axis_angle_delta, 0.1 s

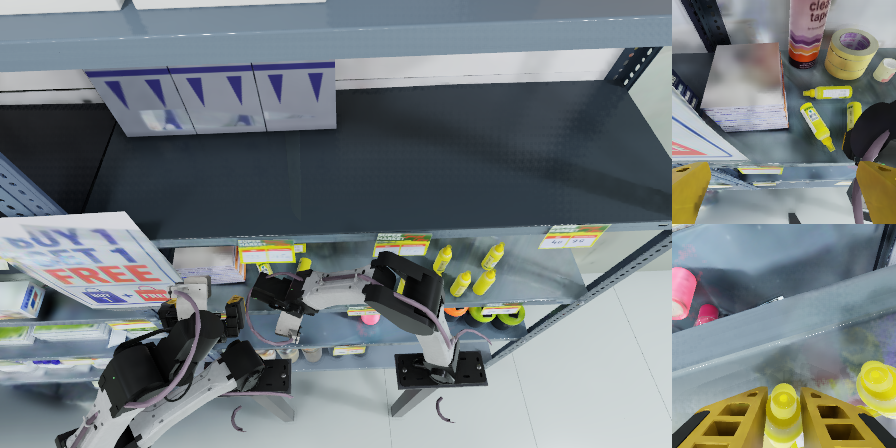R 197 114 20, 44 10 -89, 21 95 21, 19. L 109 269 230, 84 -2 -54, -2 -100 1, 94. Camera -183 16 984, 52 -1 -85, -4 -100 -1

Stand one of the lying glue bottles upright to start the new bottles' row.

right position: 0.4 -0.8 2.6; rotation: 0.82 0.10 -0.56 12.6; gripper: 0.6
left position: 0.0 0.0 0.0
